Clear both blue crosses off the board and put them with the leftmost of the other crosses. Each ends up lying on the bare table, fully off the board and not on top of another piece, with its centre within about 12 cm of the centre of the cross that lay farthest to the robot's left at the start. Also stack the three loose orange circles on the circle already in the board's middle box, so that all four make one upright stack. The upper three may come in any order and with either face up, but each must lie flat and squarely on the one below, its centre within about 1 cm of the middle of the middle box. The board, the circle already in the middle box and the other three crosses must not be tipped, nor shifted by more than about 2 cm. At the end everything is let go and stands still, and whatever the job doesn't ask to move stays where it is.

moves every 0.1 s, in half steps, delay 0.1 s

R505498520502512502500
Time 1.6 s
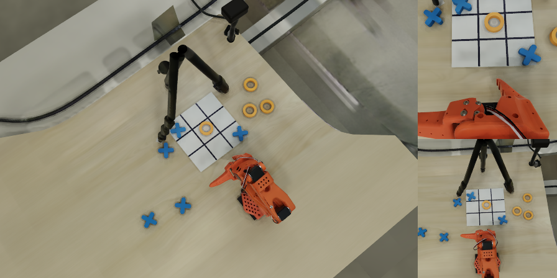C575 R512783309468587538580503560114

R507494539506524503500
R517496548506532501500
R521498550504534501500
R527498551504536501460
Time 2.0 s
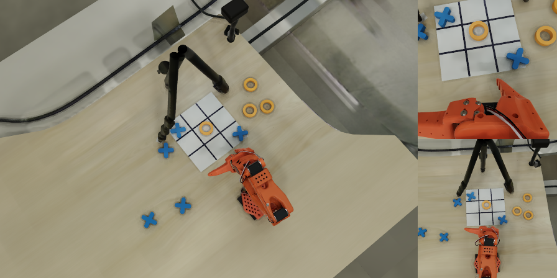C575 R514783316474585545589502546114

R531498550504534499460
R520496530504520499460
R521502523504516499471
R524502531506520499482
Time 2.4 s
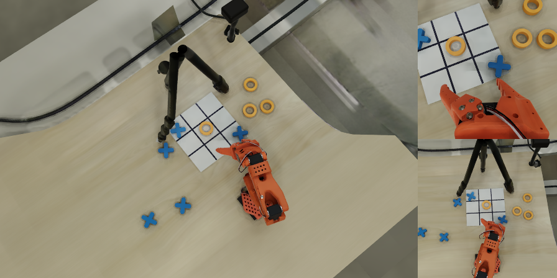C575 R519783324483584552596502528067

R524504527502518500492
R519500522502514500500
R512506515502508500500
R510510511
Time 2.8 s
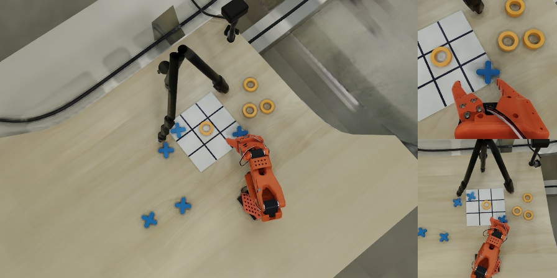C575 R523784329489583554599502517054

R507512509502504500500
R507514505500504500500
R507512505
R507512507500504500500
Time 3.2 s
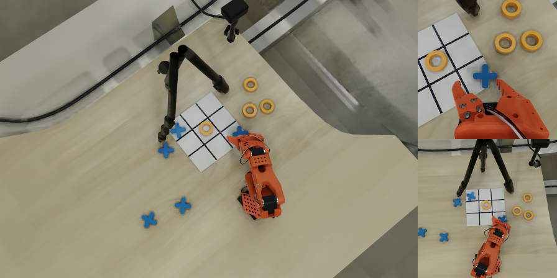C575 R524786330490583556599502515054

R507508505
R506504501
R502500502
R503498504
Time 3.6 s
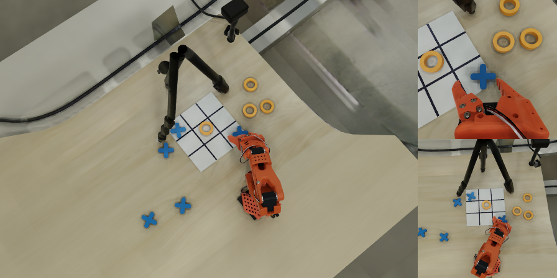C575 R524787331491583555599502513054

R503498504
R503498504
hold
hold
hold
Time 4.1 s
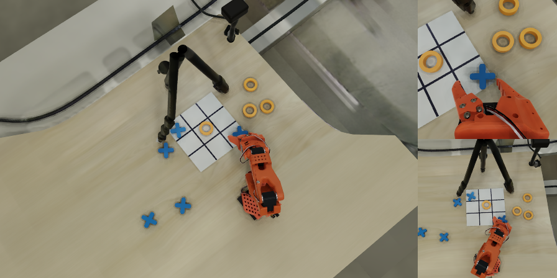C575 R525787331492583555599502513054

R500502512
R499506524502500500500
R499512522
R500518512
R500520502
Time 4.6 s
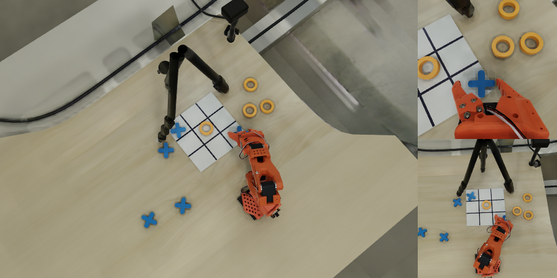C575 R524790334492583556599501513054

R502520498498500500500
R501514494496500501460
R501506496496500501460
R500500498498500500470
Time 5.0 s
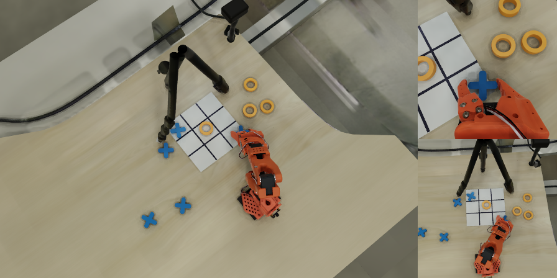C575 R524792335492582556599501513045

R500500498500500500470
R500498500500500500470
R500500500
hold
R498484502502500500490
R499468504
R500460500
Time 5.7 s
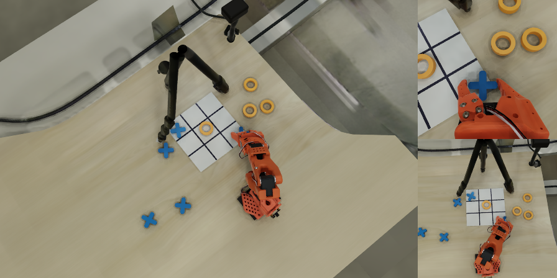C575 R525791334492584554599501512045

R499454496506500501490
R498472498
R496488503
R496496503
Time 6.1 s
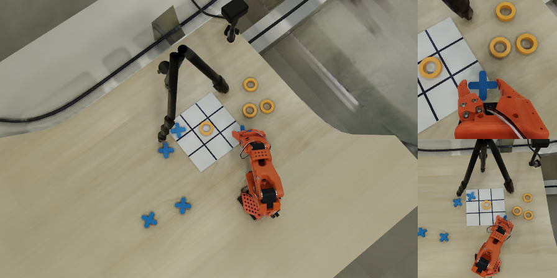C575 R525785333493583555599501512045

R498496502
hold
hold
hold
hold
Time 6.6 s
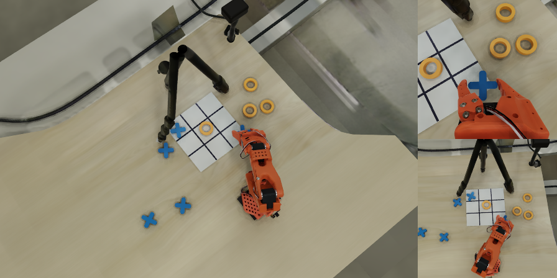C575 R525785333493583555599501512045

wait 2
R474502501500486500490
R450502503500470500490
R436500501500462500490
R433500499500462500490
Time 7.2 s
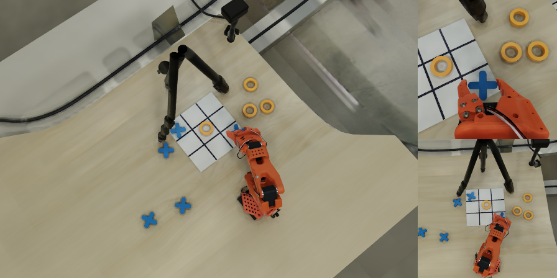C575 R519784334486583555597501524045

R432502493500462500490
R430502487500462500490
R429500481500462500490
R430500477500462500490
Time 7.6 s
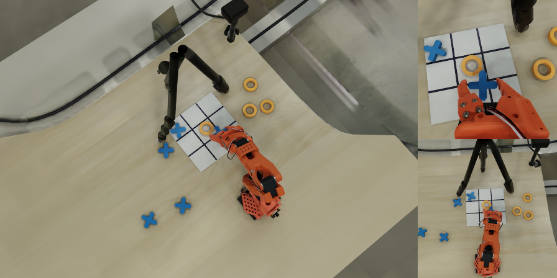C575 R505784332472582549587501549045

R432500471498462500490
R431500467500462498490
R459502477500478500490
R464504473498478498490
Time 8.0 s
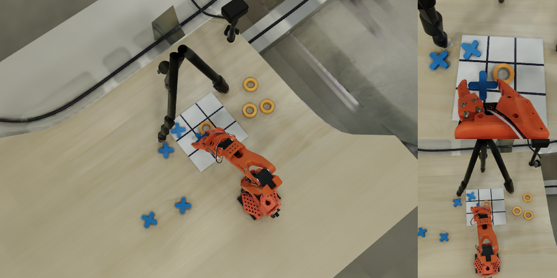C575 R492783327461582541573500568038

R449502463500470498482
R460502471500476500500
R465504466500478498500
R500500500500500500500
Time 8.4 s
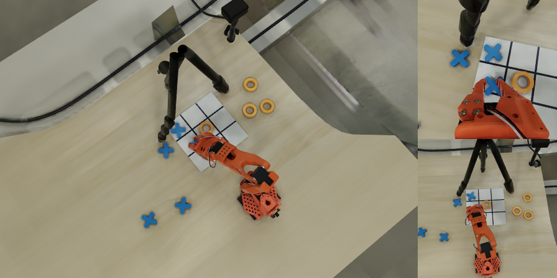C575 R484783322455582535561500579014

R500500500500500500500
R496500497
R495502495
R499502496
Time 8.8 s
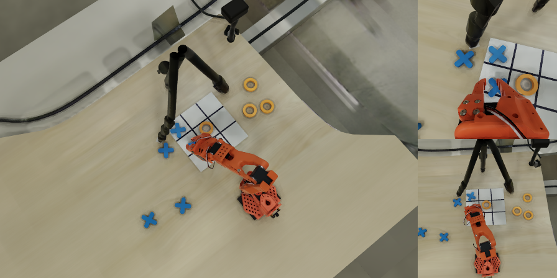C575 R483783321454582534560500580014

hold
R499504496
R513508504500506502532
R524510511503510506532
R526510515505512505521
R518504514503510504505
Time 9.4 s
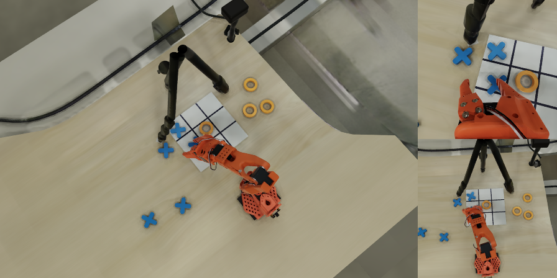C575 R485785321454581536561500579043

R517504510503508504500
R517504508503508504500
R517506508503508504500
R515504510503508504500
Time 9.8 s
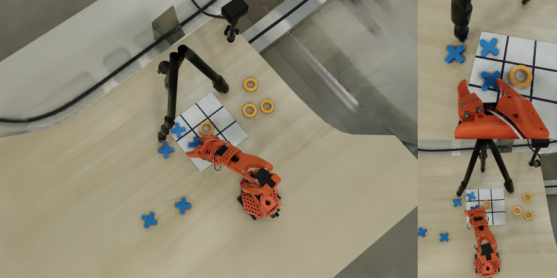C575 R488786323454580539565500576045

R517506510503510504500
R515504510503510504500
R513504506502506502500
R507500505
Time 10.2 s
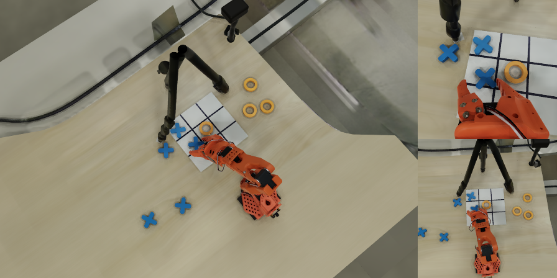C575 R491787324454578542568501573045

R504500503
R504500503
R504500503
R504500503
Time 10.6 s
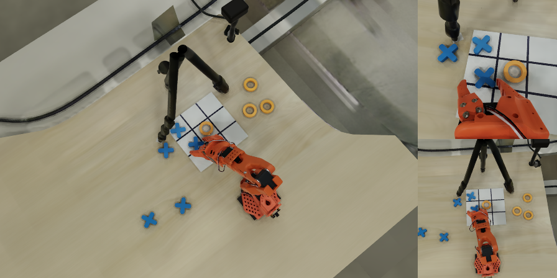C575 R491787324454578542568501573045

R501500504
R500500502
hold
hold
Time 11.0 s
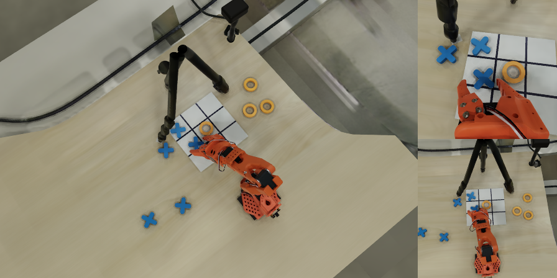C575 R491787324454577543569501572045

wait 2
R493506507
R483514512
R485520510
R489522508500498500500
R496522503498498498500
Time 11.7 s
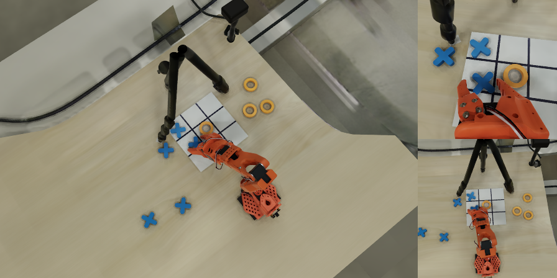C575 R489790326454577543569501572045

R501520496
R502510498498500498468
R500504500500500500468
R498502500500500500479
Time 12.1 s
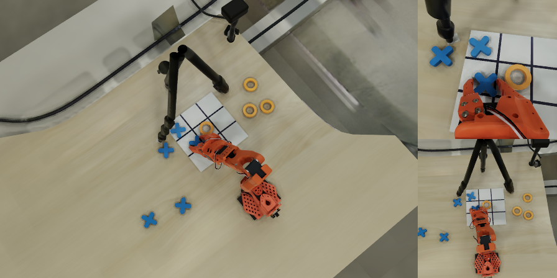C575 R488792326453577544569501573031

R502504498498500498487
R502504498498500498487
R502504498498500498487
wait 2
R498486500
R498470500502500502490
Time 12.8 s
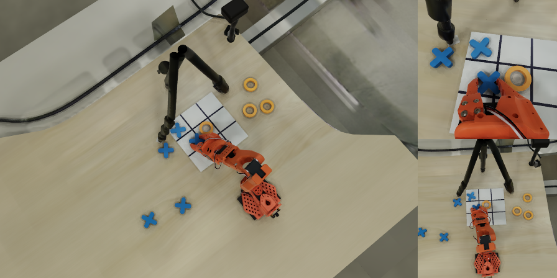C575 R488791327453577543569501573027

R500458498
R503454496
R502470498
R496488501
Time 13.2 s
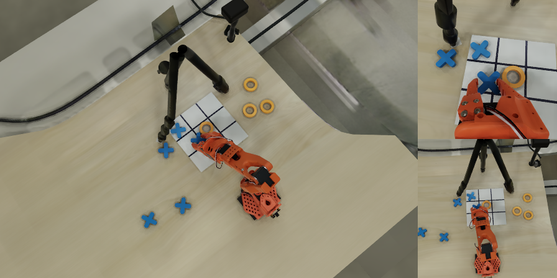C575 R490786326454578543569500572027

R496494499
R498494498
R498494500
R496494501
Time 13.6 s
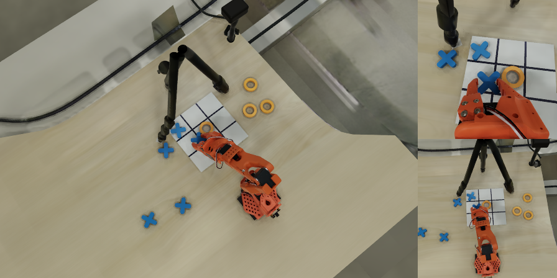C575 R490785326454578543569500572027

R498496500
hold
hold
hold
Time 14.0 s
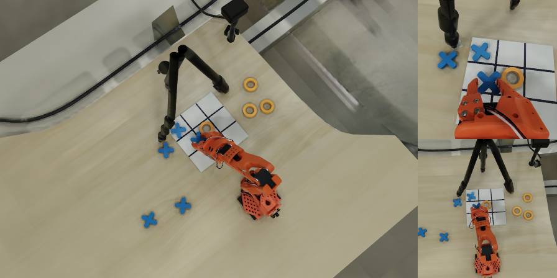C575 R490785326454577544569500572027

hold
R479502483498488498490
R461504465497474496490
R447500453500466498490
R447502449500466498490
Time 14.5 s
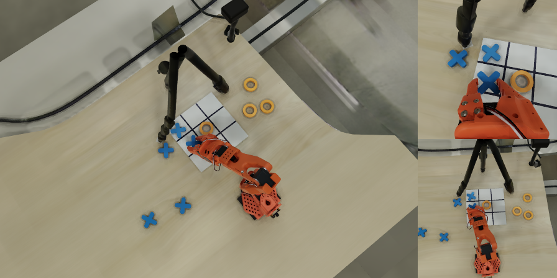C575 R485785322450577539561500579027

R463500463500476500490
R468502458500476498490
R461500447500470498490
R468500456500476498490
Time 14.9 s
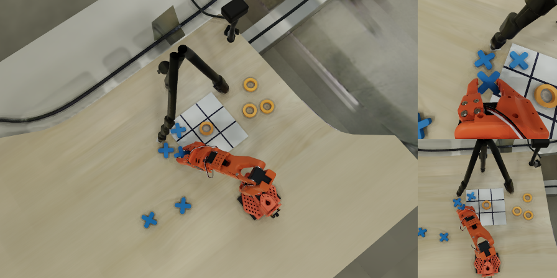C575 R476784313443577528544500590027

R472500453500476498490
R466500442500470500490
R475502449500476498490
R477504447500476500490
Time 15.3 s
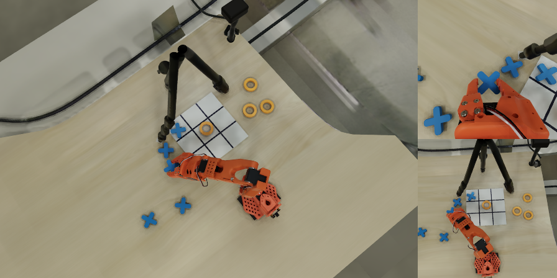C575 R470784303439577518528500596027

R473504435500470500490
R478504444500474500490
R486510453500480500490
R488516455500482500490
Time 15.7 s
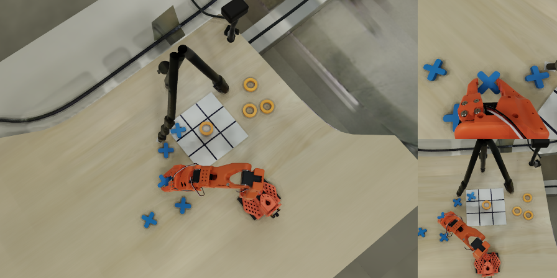C575 R466784293438578507511499599027

R488516457500482502490
R491514465500486502490
R495510476500490502490
R496512486
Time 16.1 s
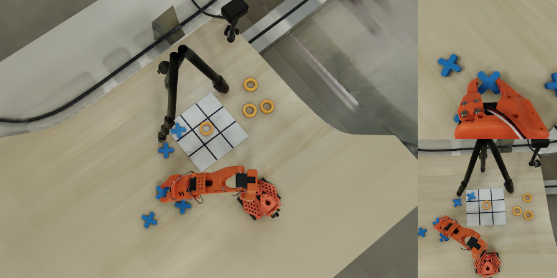C575 R464787286437578501500499600027

R499516492500496500490
R501518494
R501518494
R501518496
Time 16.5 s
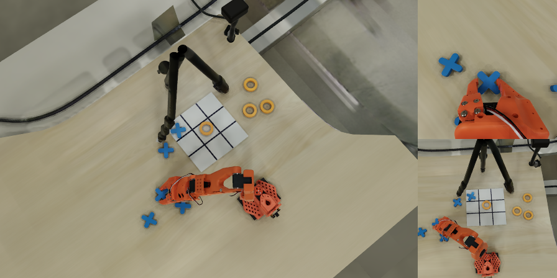C575 R464789285436577500499500600027

R501516494500498498490
R503514496
R501508496
R501504496
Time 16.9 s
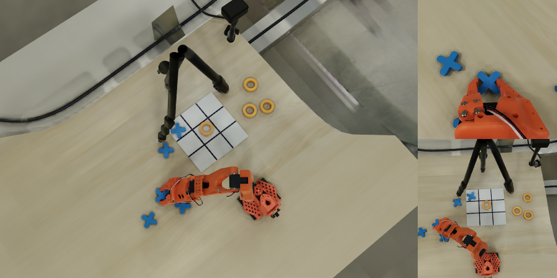C575 R464792284437577499498500600027

R501504496
R499502496
R501504496
R501502496
R501502496
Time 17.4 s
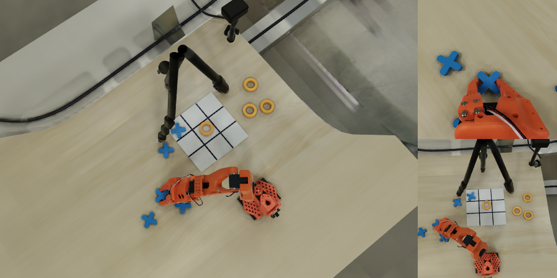C575 R464792284437577499498500600027

hold
hold
R502502500500500500514
R500502500500500500512
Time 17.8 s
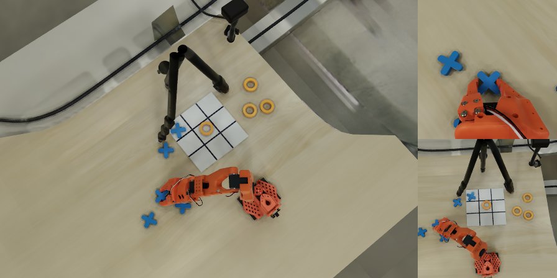C575 R464792284436577499498500600028

R500502500500500498509
hold
hold
hold
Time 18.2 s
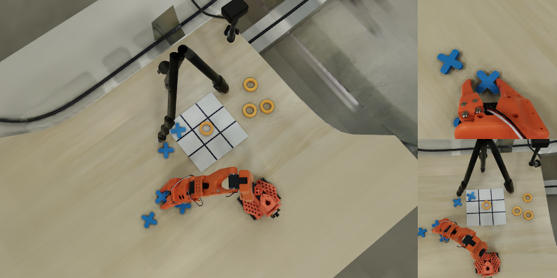C575 R464792284437578499498500600038

hold
R499482508500504500500
R496464515501506504500
R508456527500512502509
R521458536500516500509
R518472558500526502506
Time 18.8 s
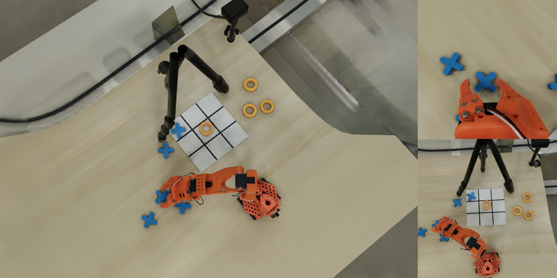C575 R465787286438578501501499600043

R516488575501532504500
R512496559500526502500
R514500557500526502500
R517504568500532502500
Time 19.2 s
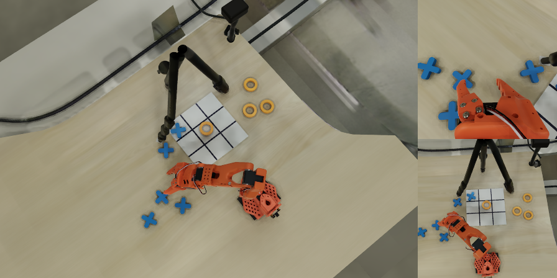C575 R469785297439578511518500598046

R513502555500526502500
R515500554500526500500
R519500568500532498500
R516498556500526498500
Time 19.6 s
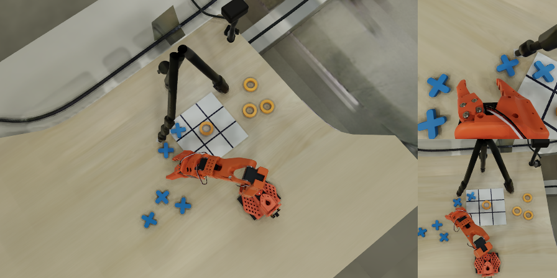C575 R472785308441578522535500594046

R514494557500524500500
R515492569500530500500
R514492561500526500500
R517494554500522500500
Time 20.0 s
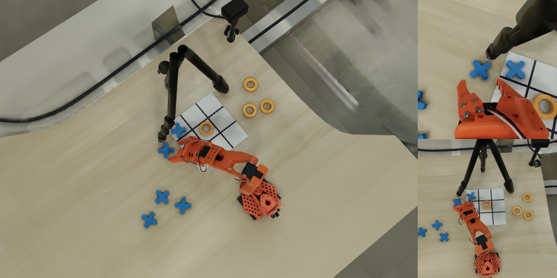C575 R474784320446578532551500586046

R517496552500522500500
R517498548500520498500
R513498539500516498500
R510498531500514500500
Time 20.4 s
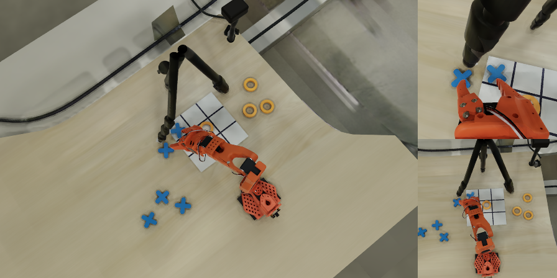C575 R476783329450578539561500579046

R507504525500510500500
R505508520500508500500
R504510518500506502500
R504508518502506502500
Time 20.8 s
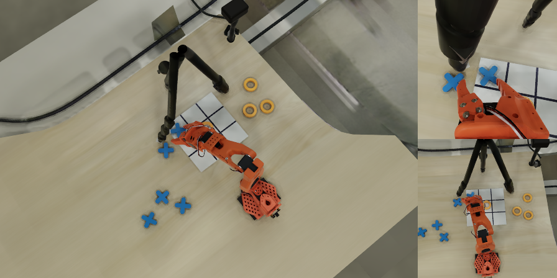C575 R477785332453579540565500576046

R505508520502506502500
R503508520502506502500
R504504514
R503498510
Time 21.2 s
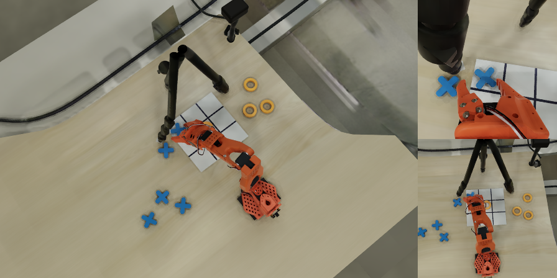C575 R477787334453578541566500575046

R503498510
R503498508
R503496508
R503496508
R503498506
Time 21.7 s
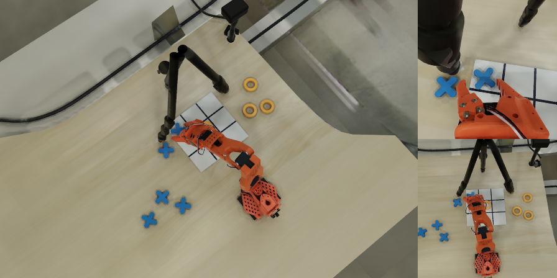C575 R477787335454578542567500574046

R501498504
hold
hold
hold
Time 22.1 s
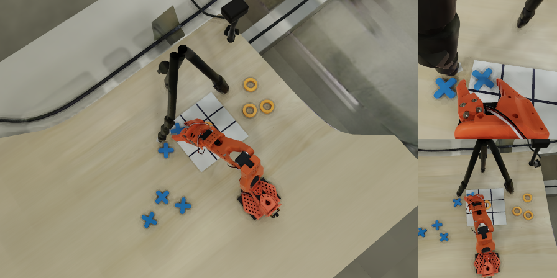C575 R477787335454578542567500574046

hold
R495506507
R487512512
R489520512
R493522507500502500500
R498522502
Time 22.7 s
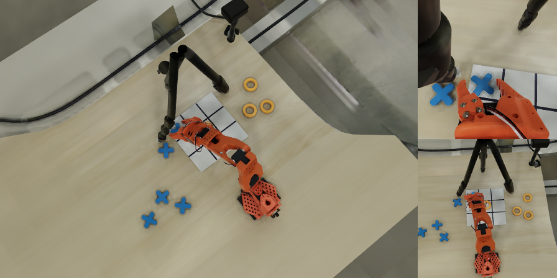C575 R475789337453577543567500574046

R504522497498500498500
R506514497497500496467
R502506498498500498467
R502504500498500500478
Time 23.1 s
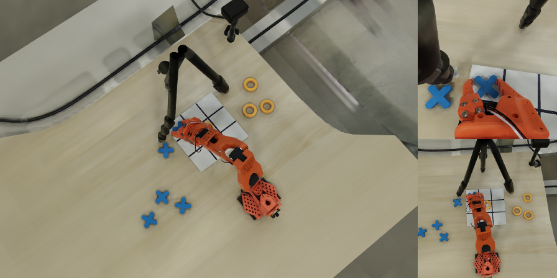C575 R475791338452577543567500574035

R502504498498500498481
R502504498498500498481
R502504498498500498481
R502504498
R502504498
R500486500
R500472500
R505464495
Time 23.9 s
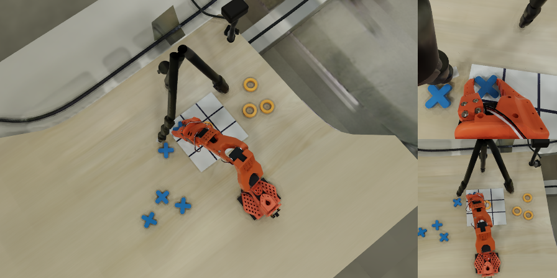C575 R475791337454578542568500574034

R509458491
R507474493
R502490498
hold
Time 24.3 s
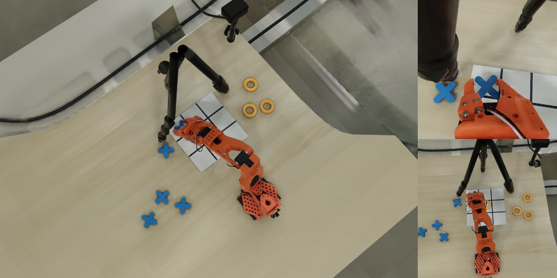C575 R476785337454578543568500573034

hold
hold
hold
hold
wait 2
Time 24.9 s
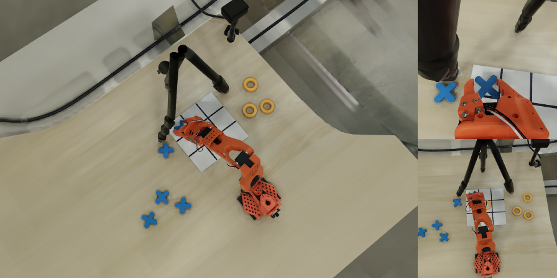C575 R477785337454578543568500573034

hold
R499498478500494500490
R502496455502488502490
R496496438503480504490
R486496427503472504490
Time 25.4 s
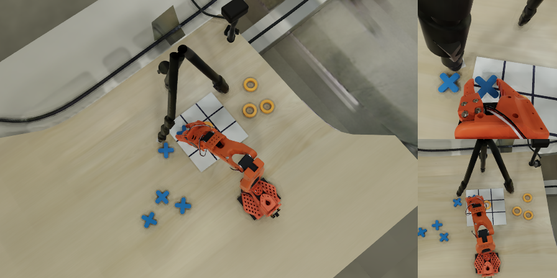C575 R478785331453579540565500576034

R489496445502478502490
R473498451500478500490
R456500445500472500490
R464502456500476498490
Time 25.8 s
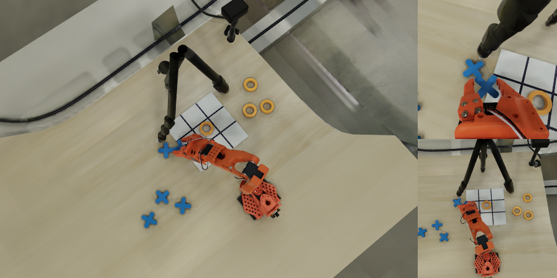C575 R475784320446578532551500586034

R462502459500478498490
R451500452500474500490
R453498454500476500490
R457498451500476500490
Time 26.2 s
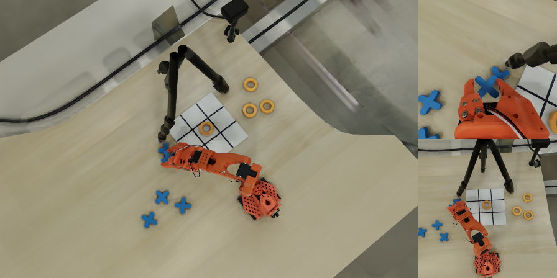C575 R466784312441577524537500593034

R454500442500474500490
R456500443500474498490
R460502441500476498490
R461504437500474500490
